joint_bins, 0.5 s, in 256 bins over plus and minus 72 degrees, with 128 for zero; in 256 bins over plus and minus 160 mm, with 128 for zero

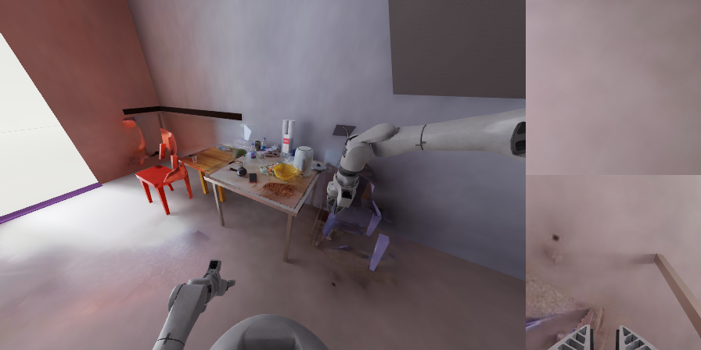R joints 64 -55 -129 -93 -15 32 58, 563 -303 164, 19 -7 -98, 33 94 0, 14. L joints 68 1 0 -103 1 55 -1, 430 234 -188, 50 1 -87, -2 -100 -2, 119. Base. Camera 41 25 660, 87 0 -50, 0 -100 0

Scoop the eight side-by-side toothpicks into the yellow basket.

128 128 128 128 128 128 128 32 128 128 128 128 128 128 128 253 148 130 130
